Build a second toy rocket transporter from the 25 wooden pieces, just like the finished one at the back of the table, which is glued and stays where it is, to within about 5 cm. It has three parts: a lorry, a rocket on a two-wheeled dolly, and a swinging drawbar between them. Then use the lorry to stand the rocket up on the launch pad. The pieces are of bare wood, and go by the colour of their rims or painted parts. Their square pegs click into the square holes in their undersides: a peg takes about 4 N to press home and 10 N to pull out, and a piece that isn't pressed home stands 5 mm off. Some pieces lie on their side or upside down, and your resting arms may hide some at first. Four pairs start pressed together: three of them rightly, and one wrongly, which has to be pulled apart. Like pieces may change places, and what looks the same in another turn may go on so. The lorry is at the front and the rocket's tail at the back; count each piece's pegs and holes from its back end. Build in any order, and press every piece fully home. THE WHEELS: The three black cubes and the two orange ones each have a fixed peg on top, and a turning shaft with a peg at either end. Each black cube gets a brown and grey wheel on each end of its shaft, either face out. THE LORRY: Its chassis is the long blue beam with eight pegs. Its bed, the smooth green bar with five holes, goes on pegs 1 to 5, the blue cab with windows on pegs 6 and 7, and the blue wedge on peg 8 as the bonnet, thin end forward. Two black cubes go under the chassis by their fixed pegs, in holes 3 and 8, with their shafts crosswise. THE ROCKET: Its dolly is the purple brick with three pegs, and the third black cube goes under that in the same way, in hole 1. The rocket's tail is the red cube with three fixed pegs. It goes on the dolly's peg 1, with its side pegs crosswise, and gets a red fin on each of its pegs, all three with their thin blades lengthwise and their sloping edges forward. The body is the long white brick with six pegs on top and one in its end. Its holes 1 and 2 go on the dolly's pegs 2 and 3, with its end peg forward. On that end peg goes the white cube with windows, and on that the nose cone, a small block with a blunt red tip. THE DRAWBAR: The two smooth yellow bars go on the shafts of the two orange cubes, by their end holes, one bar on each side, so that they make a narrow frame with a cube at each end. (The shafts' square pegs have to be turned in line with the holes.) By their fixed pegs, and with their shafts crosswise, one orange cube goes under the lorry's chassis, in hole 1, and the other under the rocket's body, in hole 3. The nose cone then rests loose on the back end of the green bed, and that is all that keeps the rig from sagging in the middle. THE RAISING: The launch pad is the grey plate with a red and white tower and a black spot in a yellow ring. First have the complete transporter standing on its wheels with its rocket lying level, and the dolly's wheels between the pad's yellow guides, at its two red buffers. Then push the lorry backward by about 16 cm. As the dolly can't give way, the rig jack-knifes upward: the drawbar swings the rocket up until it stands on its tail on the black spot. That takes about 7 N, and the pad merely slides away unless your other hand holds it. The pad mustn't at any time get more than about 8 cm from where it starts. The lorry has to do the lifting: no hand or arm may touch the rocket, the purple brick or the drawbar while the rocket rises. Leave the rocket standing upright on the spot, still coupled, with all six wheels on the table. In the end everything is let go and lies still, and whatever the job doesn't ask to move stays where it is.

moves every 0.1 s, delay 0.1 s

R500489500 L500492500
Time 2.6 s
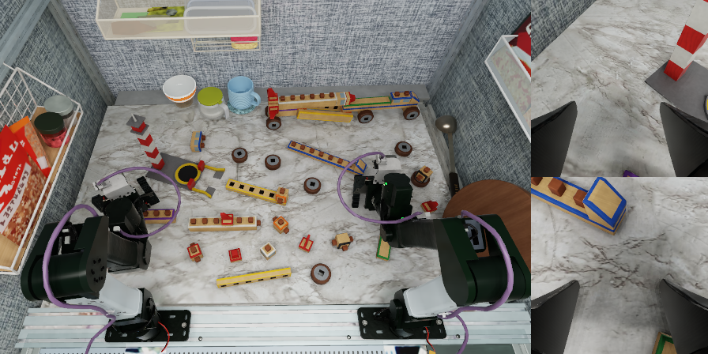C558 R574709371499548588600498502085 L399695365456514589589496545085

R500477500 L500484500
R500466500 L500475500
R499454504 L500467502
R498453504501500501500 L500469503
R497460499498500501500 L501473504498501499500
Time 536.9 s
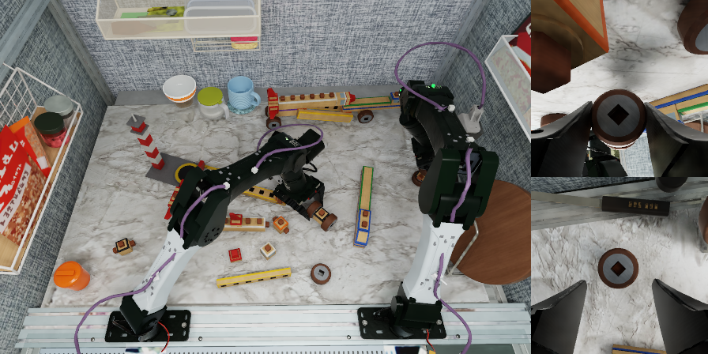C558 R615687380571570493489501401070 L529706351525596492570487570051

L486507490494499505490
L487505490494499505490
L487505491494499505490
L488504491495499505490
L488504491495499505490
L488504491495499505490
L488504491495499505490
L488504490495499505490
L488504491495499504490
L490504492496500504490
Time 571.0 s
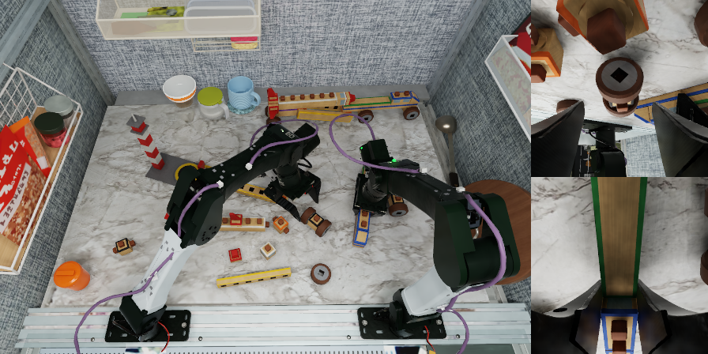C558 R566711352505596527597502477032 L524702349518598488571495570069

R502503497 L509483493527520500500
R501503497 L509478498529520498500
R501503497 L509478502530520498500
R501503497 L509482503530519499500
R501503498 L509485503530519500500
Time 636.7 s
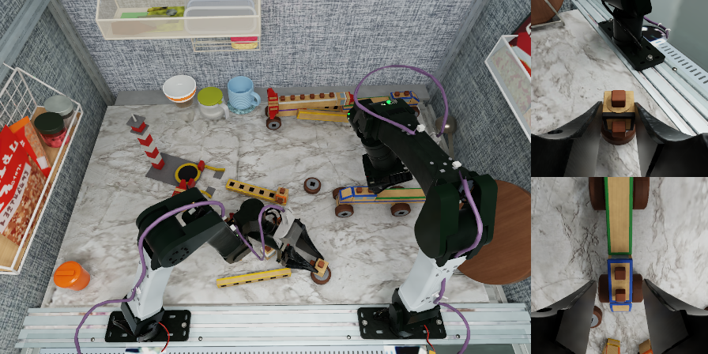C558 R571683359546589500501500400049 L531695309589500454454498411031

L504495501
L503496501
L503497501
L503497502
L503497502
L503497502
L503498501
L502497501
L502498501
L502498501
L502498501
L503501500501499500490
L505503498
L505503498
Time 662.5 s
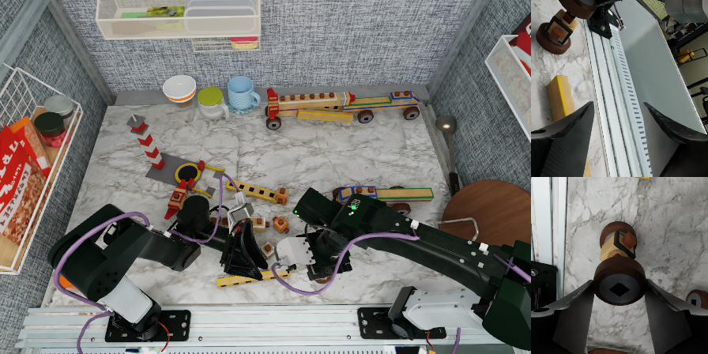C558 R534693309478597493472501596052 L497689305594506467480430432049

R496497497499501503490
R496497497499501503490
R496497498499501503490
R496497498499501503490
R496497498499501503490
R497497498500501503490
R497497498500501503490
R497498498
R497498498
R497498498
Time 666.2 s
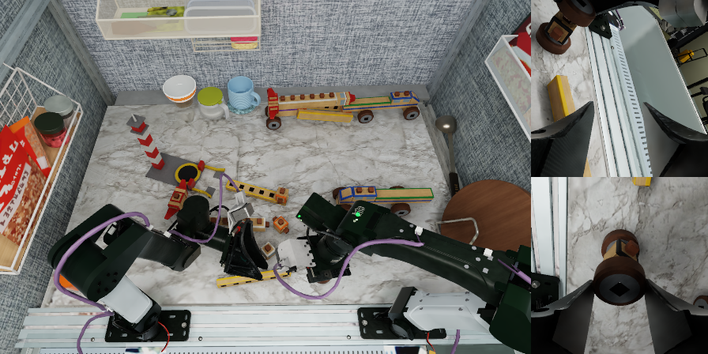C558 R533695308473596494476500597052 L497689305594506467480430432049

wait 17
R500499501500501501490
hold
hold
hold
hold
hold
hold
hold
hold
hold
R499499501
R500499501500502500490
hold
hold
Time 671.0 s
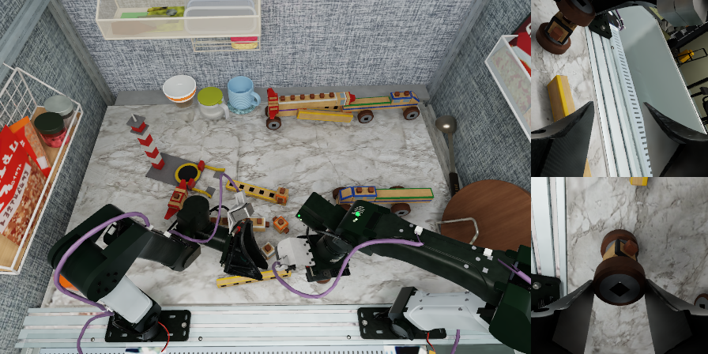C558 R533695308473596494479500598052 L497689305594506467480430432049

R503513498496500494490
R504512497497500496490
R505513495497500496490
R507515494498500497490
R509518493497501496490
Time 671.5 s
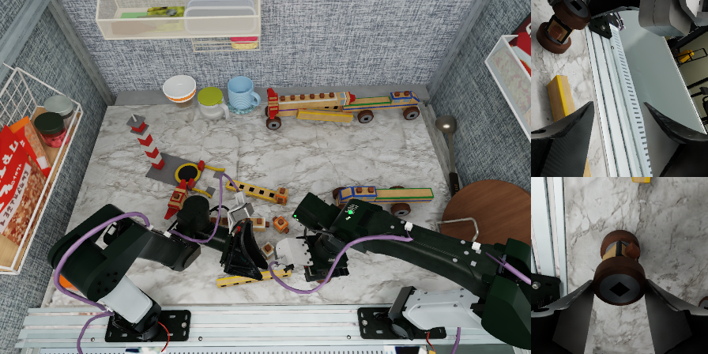C558 R533697309477597493479502598052 L497689305594506467480430432049

R512521491497501495490
R513522491497500495490
R513521491497500495490
R512518491497500495490
R512518491497500495490
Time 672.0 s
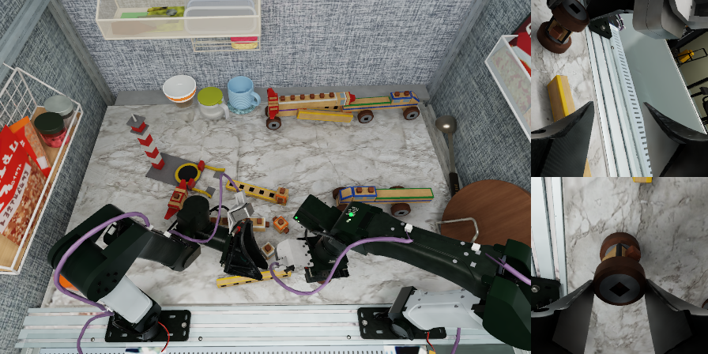C558 R533699308476597493480502598052 L497689305594506467480430432049

R512518491496500494490
R508512494498500496490
R504507496499500498490
R500501498500500501490
R496495501501500503490
R496496501
R497496501
R497497500
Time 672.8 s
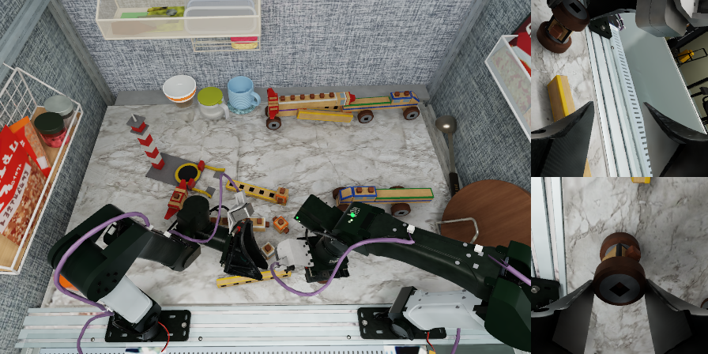C558 R533698308475597494480501598052 L497689305594506467480430432049

R498498500
R497498500
R498498500
R498498500
R498498499
R498498499
R498499499
R498499499
R498499499
R498499499
R498499499500499501519
R498499499500499501519
R498499499500499501518
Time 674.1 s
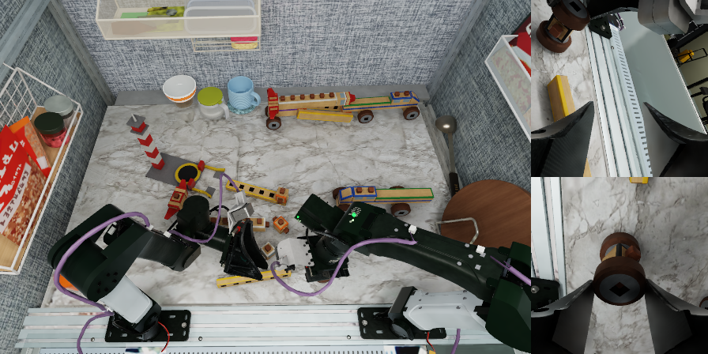C558 R533698309474596494480501598060 L497689305594506467480430432049

R498499499
R498500499
R498500499
hold
L500498507500496502500
L499496514500491503500
L499495521501487505500
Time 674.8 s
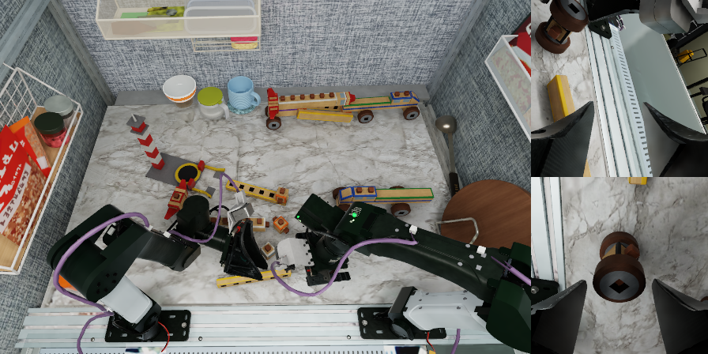C558 R533698309474596495480500598070 L497688305594506468481429432049

L499496527502485506500
L499498529501484508500
L500499530501483509500
L498499530501483510500
L497499529502483511500
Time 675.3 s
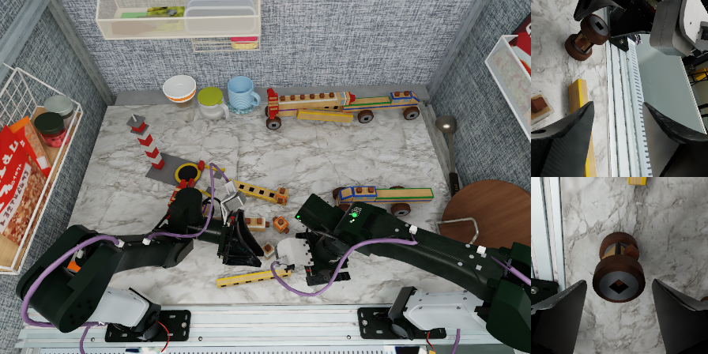C558 R533698309474596495480500598070 L496685312598512483496430429049

R502487499 L495499530502483512500
R504475500499501499500 L494499530502483512500
R505469500498505495500 L491500529502484513500
R508472497495509489500 L490500529502484513500
R512486494492514483500 L488499528503484514500
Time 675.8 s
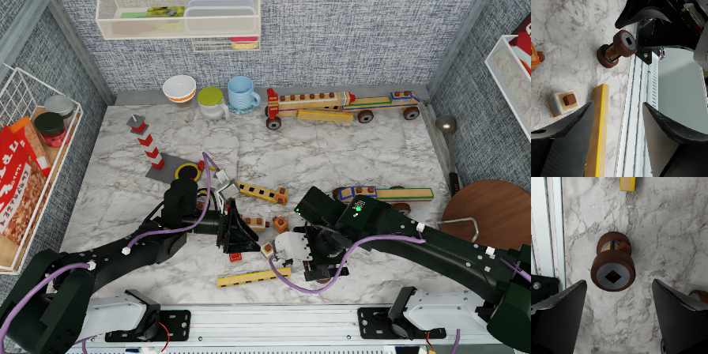C558 R530690310471596496481498598070 L493682321597522502517432428049

R515500493490518477500 L487497527503484515500
R516507493491520474500 L485496525503484516500
R515506493493520473500 L483496525503485516500
R513503495496520474500 L480497524503485517500
R513502496498520473500 L478498523503485518500
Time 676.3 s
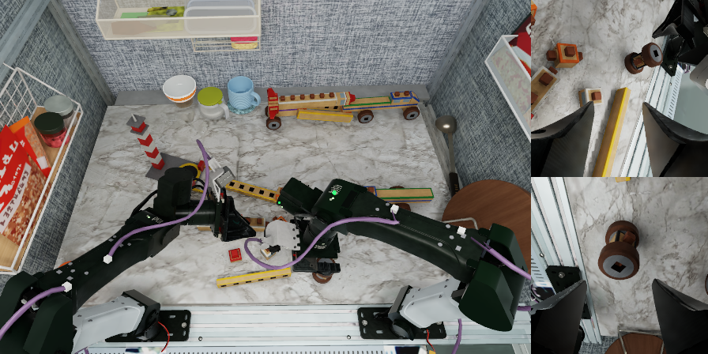C558 R530688310488599491500509600070 L489679329591536519539438431049

R514502496500520473500 L477497522503485518500
R515501496501520472500 L475495521504486519500
R516502496502519473500 L473493520504486520500
R516502497503518474500 L471492519504487520500
R517508496502513479500 L469492516503487521500
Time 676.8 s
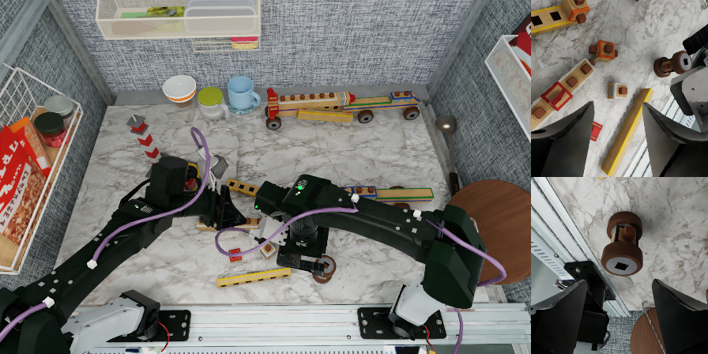C558 R529689310508599490524508597070 L482676336579551535560450438049

R517513496502508484500 L467492514503487522500
R516510497501504488500 L465492512503488523500
R516508496501502490500 L464491511503488523500
R515507497500501490500 L463490509502489524500
R515507497500500490500 L462489507502490524500
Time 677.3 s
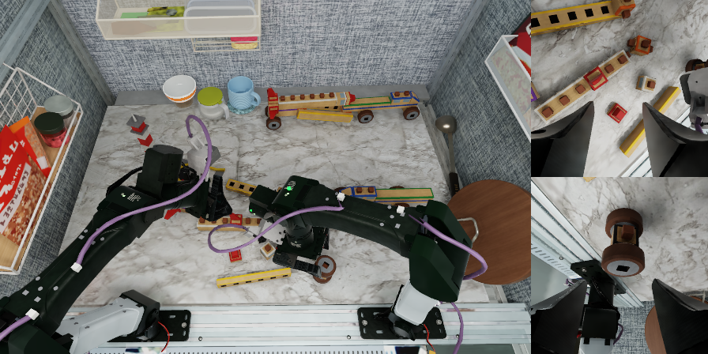C558 R529690310515598490533504594070 L472672340560565546578466447049

R515507497500500490500 L463490506501491523500
R515507497500500491500 L464493504500492522500
R515507497500500491500 L467496503499493521500
R515507496500500491500 L470496502499494519500
R515507496500500491500 L477497502499496515500
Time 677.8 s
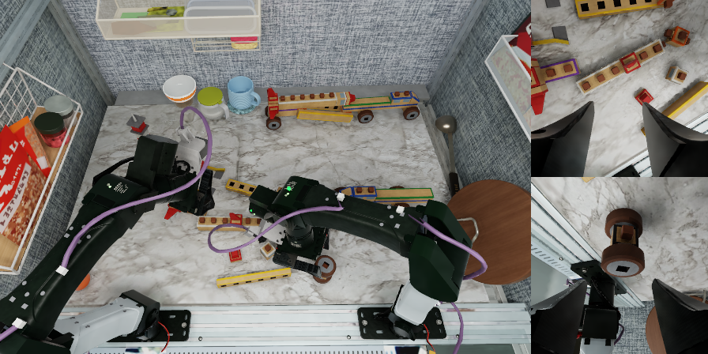C558 R529691310515598491534504594070 L461667341540575552588485455049

R515506497500499491500 L480497502500496513500
R514506497500499491500 L482497503500497512500
R514506497500499491500 L484496504500497511500
R514506497500499491500 L487499504500498509500
R514506497500499491500 L490503504500499508500
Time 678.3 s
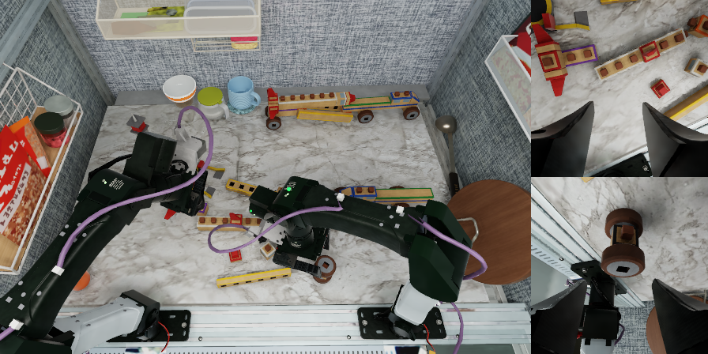C558 R529691310516598491534503594070 L456666340530580553591494459049

R514506497500499491500 L492507504500500507500
R513505497499500492500 L493509504500500506500
R510503497499500493500 L494509504500500506500
R508500498499500496500 L494509503500500505500
R506499498499500497500 L495507504500500505500
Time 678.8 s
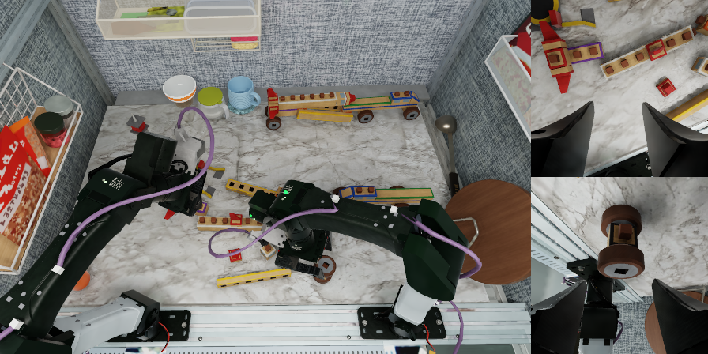C558 R531693310521597491533501594070 L455667340527580553591497459049

R506498498 L496506504500500504500
R506498497 L496505504501500504500
R506498497 L496505504501500504500
R506498497 L496505504501500504500
R506498497 L497505504501500504500
R506498497 L497504504501500504500
R505498498 L498504504501500503500
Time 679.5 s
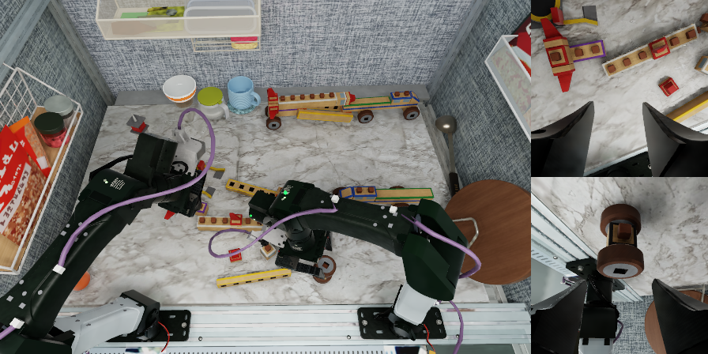C558 R532693309522597491533501594070 L454668340525581553592498460049

R504498499 L499503504
R502499499 L499503504
L500503504
L500503504
L500503504
L500503504
L500502504
L500502504
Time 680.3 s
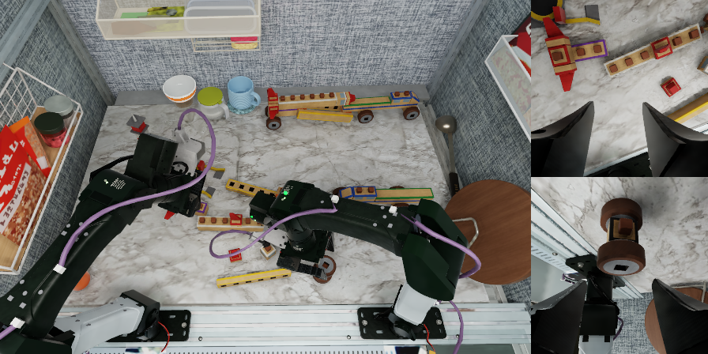C558 R533692309523597490533501594070 L453668341524581553592499460049

L499502503
L500502502
L500502502
L500502501
L500502502
L500502502
L500502501
L500502501
L501502501
L501502501
R501508500 L500502501
R501514500 L500502502
R501516501 L500502502
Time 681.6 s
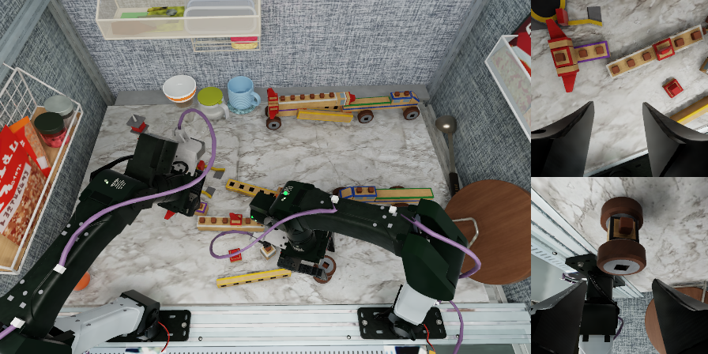C558 R534693308525596490533502594070 L453668341524581554592500460049

R497516503 L500502501
R494516505502500503500 L501502501
R494515505502500503500 L501502501
R494514505502500503500 L501502501
R494514505502500503500 L500502502
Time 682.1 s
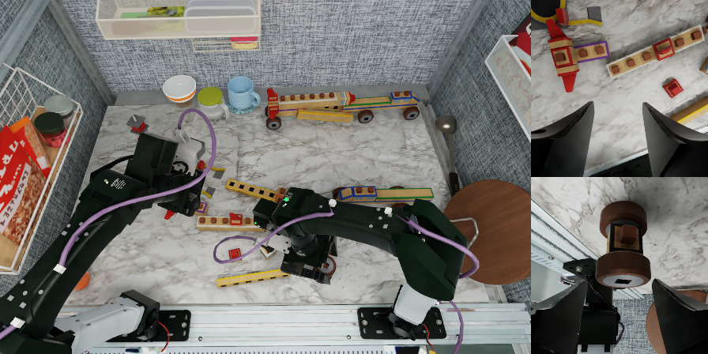C558 R535698308525596489533502594070 L453668341524581554592500460049

R494515505 L500502502
R494515505 L500502502
R494512505 L500502501
R494509505
R494506505
